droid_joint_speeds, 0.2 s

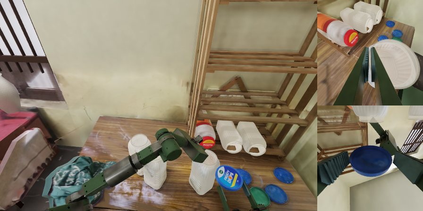R joints 75 -62 -122 -103 48 -42 145, 412 -254 271, 91 20 35, -22 98 -1, 85. L joints -123 -110 150 -80 -16 64 -6, 604 -199 242, 34 -66 -67, -89 -46 1, 4. Torso joints 505. Base. Camera 133 1 806, 83 0 -56, 0 -100 -1

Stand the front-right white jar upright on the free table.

[0.00, 0.00, 0.00, 0.00, 0.00, 0.00, 0.00, 0.14, 0.00, 0.00, 0.00, 0.00, 0.00, 0.00, 0.00, 0.50, 0.000, 0.000, 0.000, 0.00]
